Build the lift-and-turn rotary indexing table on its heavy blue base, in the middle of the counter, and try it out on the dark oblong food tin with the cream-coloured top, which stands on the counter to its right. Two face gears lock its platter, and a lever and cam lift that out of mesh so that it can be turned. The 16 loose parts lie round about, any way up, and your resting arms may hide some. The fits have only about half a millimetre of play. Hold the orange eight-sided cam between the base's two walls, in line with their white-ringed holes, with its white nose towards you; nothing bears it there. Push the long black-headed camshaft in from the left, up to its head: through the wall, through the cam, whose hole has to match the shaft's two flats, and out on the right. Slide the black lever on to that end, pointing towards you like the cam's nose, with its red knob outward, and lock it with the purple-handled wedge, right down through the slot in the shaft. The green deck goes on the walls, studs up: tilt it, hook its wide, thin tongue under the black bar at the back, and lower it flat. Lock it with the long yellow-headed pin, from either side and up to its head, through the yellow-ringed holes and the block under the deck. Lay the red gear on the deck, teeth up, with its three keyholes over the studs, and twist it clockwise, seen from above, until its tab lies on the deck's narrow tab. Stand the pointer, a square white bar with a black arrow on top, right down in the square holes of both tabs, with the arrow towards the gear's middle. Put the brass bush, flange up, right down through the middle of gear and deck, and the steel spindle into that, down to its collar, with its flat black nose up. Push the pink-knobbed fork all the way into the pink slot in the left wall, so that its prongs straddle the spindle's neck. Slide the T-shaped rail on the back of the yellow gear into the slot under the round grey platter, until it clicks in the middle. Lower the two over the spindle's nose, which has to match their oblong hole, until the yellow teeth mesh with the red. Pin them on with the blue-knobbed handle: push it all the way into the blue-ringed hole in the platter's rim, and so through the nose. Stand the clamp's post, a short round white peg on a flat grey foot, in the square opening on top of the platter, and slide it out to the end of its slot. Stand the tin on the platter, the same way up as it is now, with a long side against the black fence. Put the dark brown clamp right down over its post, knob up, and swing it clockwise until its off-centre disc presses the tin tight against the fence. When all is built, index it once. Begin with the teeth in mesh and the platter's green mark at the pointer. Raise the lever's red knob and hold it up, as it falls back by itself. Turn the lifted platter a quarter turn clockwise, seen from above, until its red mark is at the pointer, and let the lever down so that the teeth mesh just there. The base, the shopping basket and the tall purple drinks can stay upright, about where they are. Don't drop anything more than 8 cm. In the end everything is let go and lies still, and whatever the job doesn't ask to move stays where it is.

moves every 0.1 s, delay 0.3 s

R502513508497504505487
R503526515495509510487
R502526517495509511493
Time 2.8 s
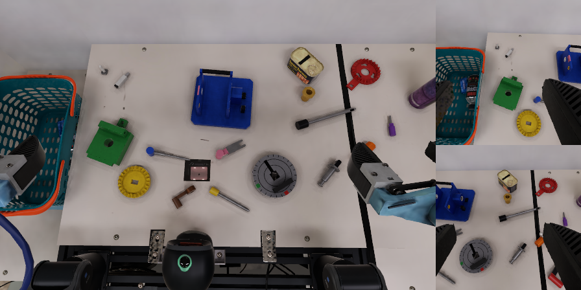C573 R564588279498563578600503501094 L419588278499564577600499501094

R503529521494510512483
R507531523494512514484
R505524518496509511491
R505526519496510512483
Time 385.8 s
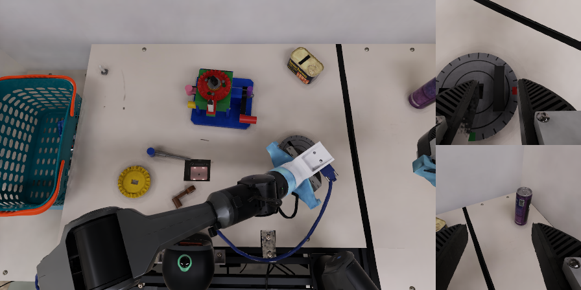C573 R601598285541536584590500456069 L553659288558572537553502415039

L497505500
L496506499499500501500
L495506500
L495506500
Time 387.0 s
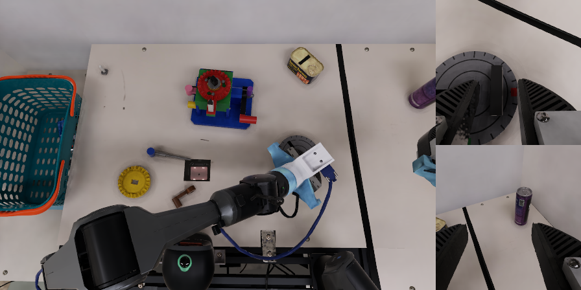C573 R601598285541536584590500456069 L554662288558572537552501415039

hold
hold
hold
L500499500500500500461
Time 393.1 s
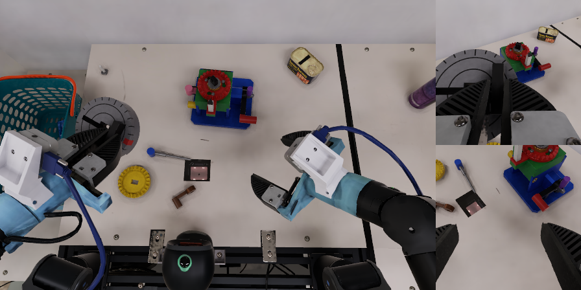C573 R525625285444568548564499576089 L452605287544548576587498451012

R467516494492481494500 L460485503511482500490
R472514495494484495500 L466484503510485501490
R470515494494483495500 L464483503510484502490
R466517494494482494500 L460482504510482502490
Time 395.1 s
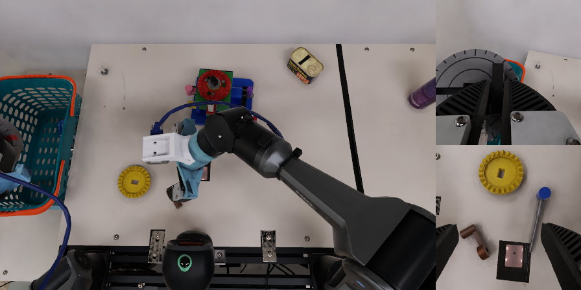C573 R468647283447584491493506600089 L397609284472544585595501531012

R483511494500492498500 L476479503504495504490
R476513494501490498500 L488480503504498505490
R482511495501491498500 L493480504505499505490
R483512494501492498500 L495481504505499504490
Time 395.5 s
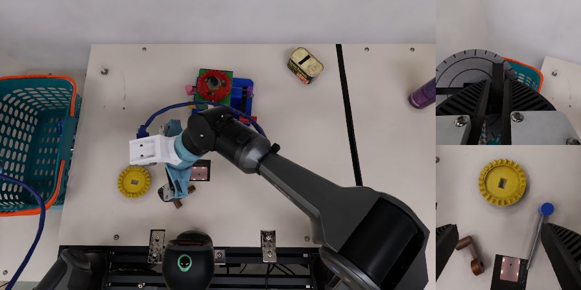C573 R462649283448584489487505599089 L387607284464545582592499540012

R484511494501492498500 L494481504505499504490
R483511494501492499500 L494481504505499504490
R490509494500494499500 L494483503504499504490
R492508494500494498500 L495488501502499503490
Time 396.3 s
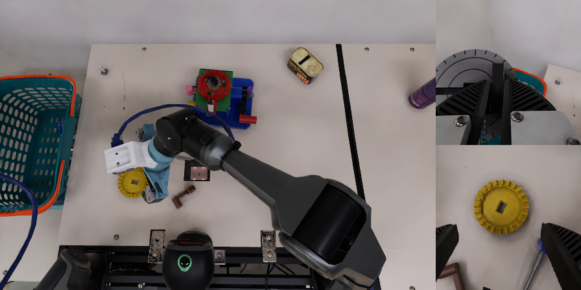C573 R450655281450585485475502597089 L384602285462541583591501541012

R495506495500496498500
R494506495500496498500
R496506495499496498500
R500505495499497498500
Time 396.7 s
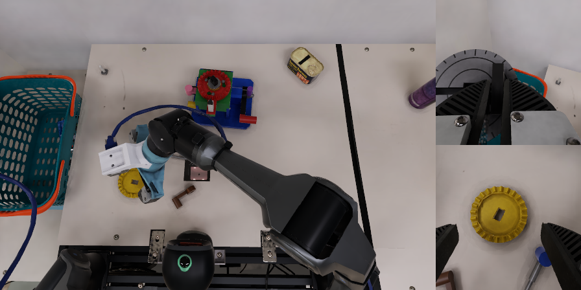C573 R446656281450585485472500596089 L384602285462540583591502541012

R503504495498498498500
R503503495
R503503496
R503503496
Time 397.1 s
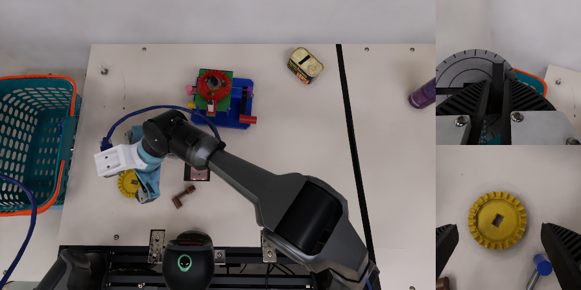C573 R444657281450585484469499595089 L384602285462540583591502541012

R502503497
R502502498
hold
hold
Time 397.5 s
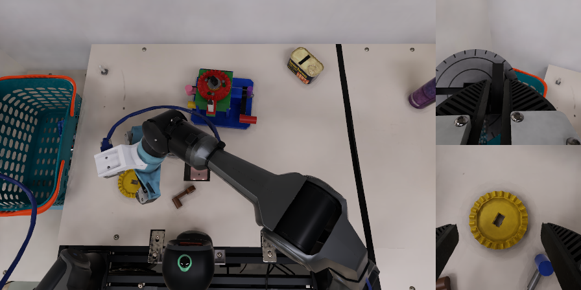C573 R444657280451586484469500595089 L384602285462540583591502541012

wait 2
R495509497
R491516495499501501500
R489519494
R489517496
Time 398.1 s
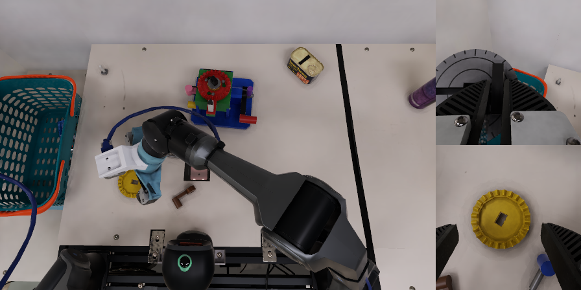C573 R445658280452586483468501595089 L384602285462540583591502541012

R489513498500502502500
R489510499501502502500
R489508500501502502500
R490508500
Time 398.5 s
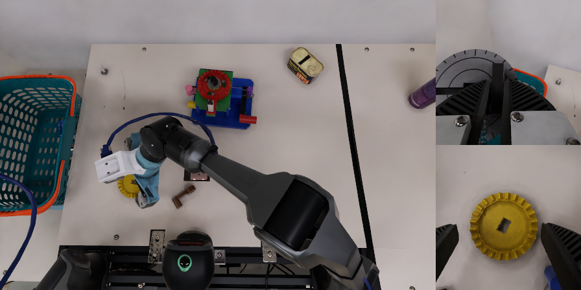C573 R442663278452586481467502595089 L384602285462540583591502541012

R490507501
R491504501501502503500
R495501501501501502500
R500501501501500500500
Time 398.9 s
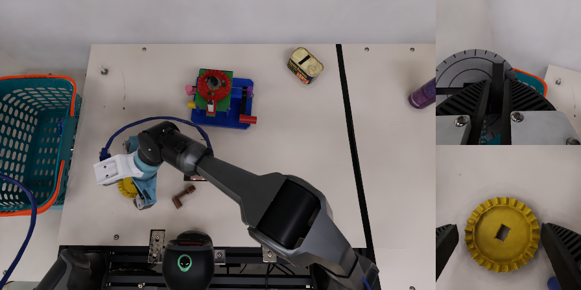C573 R440666277452586482468502595089 L384602285462540583591502541012

hold
hold
hold
hold
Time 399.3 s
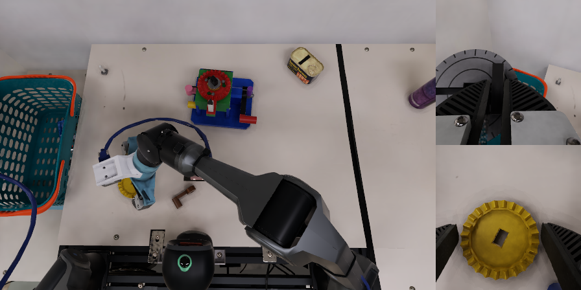C573 R439667277451585482468501595089 L384602285462540583591502541012

R501501500500500500460
R500501499500500500460
R500500499500500500460
R500500500500500500460
R500501500500500500460
hold
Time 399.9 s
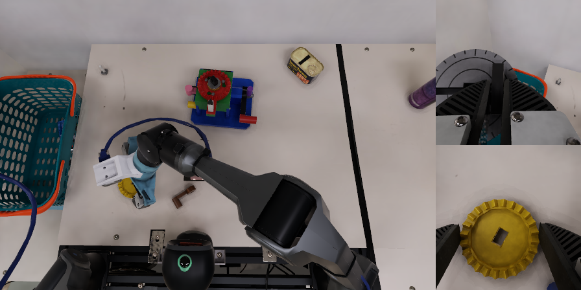C573 R439667277451586483468501595084 L384602285462540583591502541012

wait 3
R503486504499505500490
R505472508498509501490
R509469511496516500490
R511470512494520501490
R513475512492522500490
R513478512491522500490
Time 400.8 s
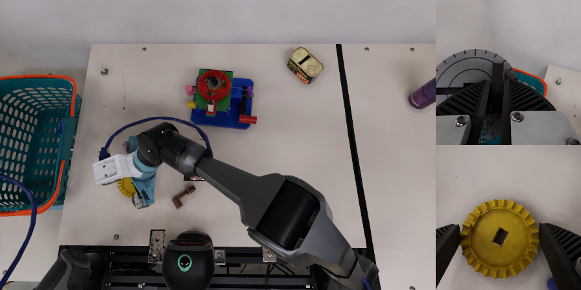C573 R440664278451586484472502596084 L384602285462540583591502541012

R511477512491522501490
R511475512492523501490
R511474513492524502490
R511473515492524502490
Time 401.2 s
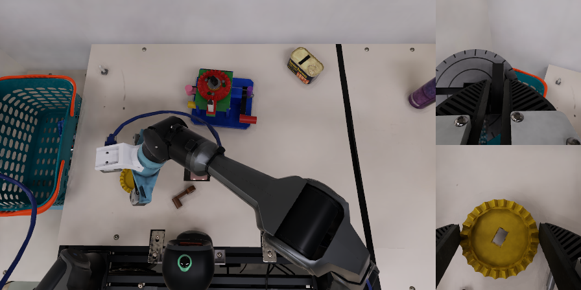C573 R444658281449585487493511599084 L384602285462540583591502541012

R511472517492525503490
R511472518492525503490
R512472517492525504490
R512472517492525504490
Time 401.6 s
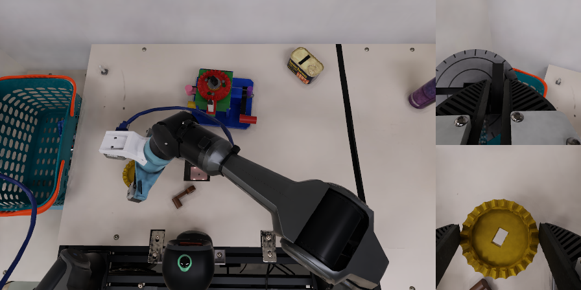C573 R449652283447585491517521596084 L384602285462540583591502541012

R512472517492525505490
R511472518492525505490
R511472518492525506490
R511471518492525506490
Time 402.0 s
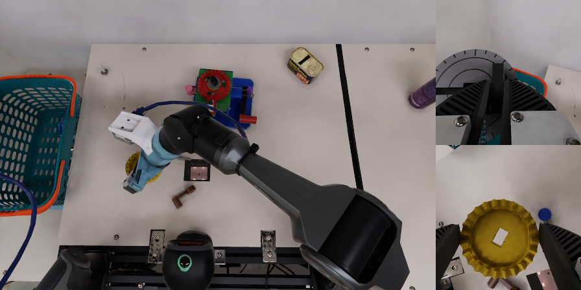C573 R454646287445583497541531586084 L384602285462540583591502541012

R512471518492525507490 L513502505500502492490
R512471518492525507490 L526504511499505485490
R512471518492525507490 L536502515500507479490
R512471518492525508490 L539499516500508478490
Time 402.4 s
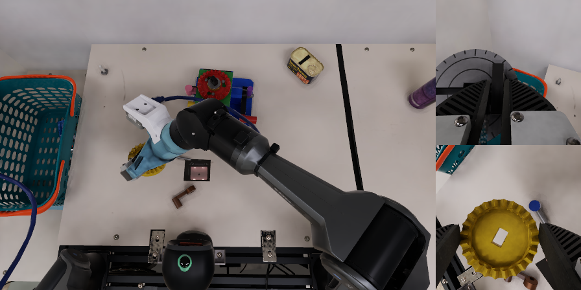C573 R458639291442581503560540569084 L384602285462541583591501541012

R513471517492524508490 L538497516500507478490
R513471518492524509490 L538496516499507479490
R513471518492524509490 L538497516499507479490
R512471518492524509490 L538497516498507479490
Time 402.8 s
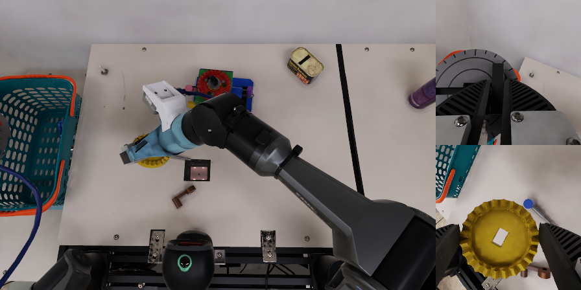C573 R463633294440579510573550547084 L395604290478549585592481534012

R512471517492524510490 L538498516498507478490
R513471517492523510490 L538497516497507478490
R514471517492523511490 L539497516497507478490
R514470518492523511490 L541496517497507478490
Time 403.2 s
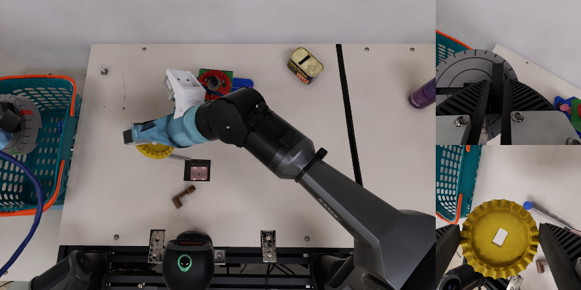C573 R468626298437576516578559522084 L408605295498554584587459528012

R514470518491523511490 L542496517496508477490
R513470517491523512490 L542495517496508477490
R513469517492522512490 L543494516495508477490
R514468517492522513490 L544494516495508477490
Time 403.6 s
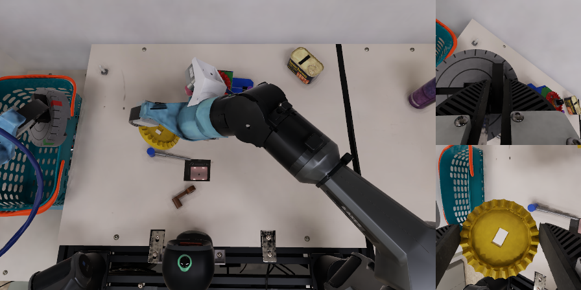C573 R473620300436573523574567496084 L420607300518558580577441526012

R514469518492522513490 L544494515494508477490
R514469518492522513490 L544495515494508477490
R514469517492522514490 L544494515493508476490
R514467517492521514490 L544494514492508476490
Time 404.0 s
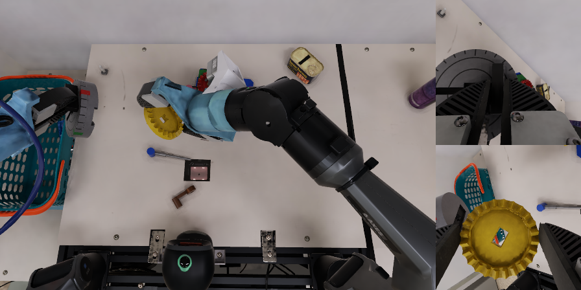C573 R478614303435570530564572472084 L432608305537557573563427525012

R515466518493521515490 L545493514492508477490
R515466518493521515490 L546493513491509477490
R515465517493521516490 L546493512491509477490
R515464517493521516490 L546493511490509476490
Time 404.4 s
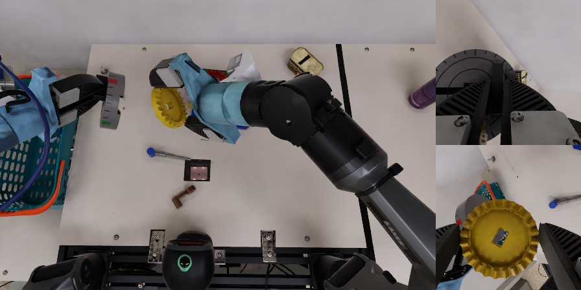C573 R482609306434566536546573450084 L445609311555552565546416528012

R515464517493520517490 L546492511490509477490
R515463518493520517490 L547491510489510477490
R515464517494518516490 L545490509490510478490
R513466515495516515490 L540489506490509480490
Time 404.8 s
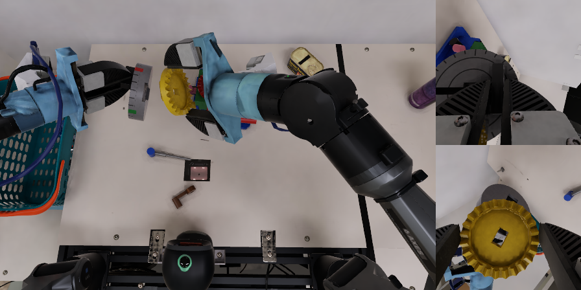C573 R485604308434563542527572436084 L456610316568546557531411534012

R511469513497514513490 L534488503492508483490
R508475510499510510490 L525487499495506487490
R506480508502506507490 L522487497496506489490
R504483507503504504490 L521487496496506489490
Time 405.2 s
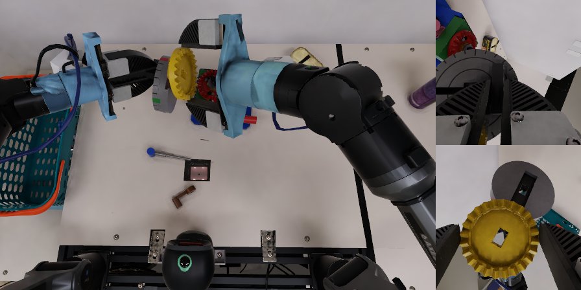C573 R489597311435558549502566424084 L469611322581537546515412544012

R503484506504503503490 L521488496496506489490
R503485505503502503490 L520488495496506490490
R502485505504502503490 L518487495497505491490
R502486504503502503490 L518486495497505491490
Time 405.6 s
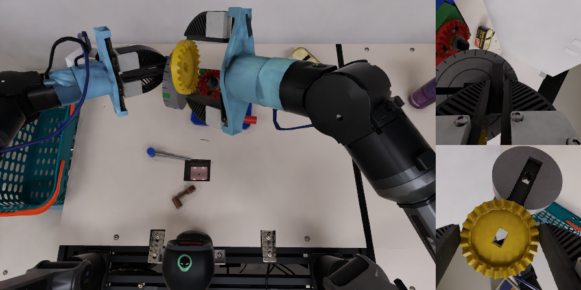C573 R490595312435556551495564423084 L473611324584533542509413549012

R501490503502501502490 L518486495497505490490
R501495502 L517486494497506491490
L513486492498505492490
L511486491499505494490
